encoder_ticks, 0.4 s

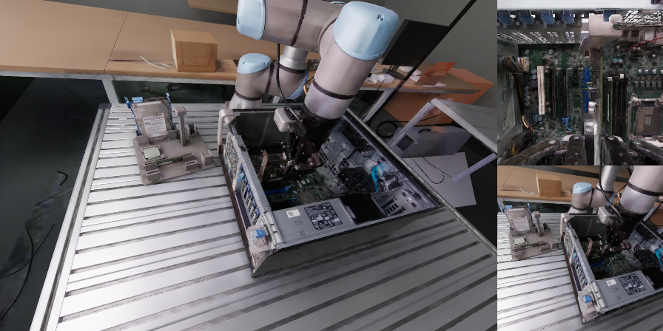R joints 69 -92 117 -114 -89 -110, 458 -30 152, -3 3 -100, -100 1 3, 16. Camera 722 -295 496, -60 32 -73, 29 94 18
2828,1005,3376,756,1037,793,16

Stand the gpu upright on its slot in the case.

2820,1051,3423,665,1036,785,0
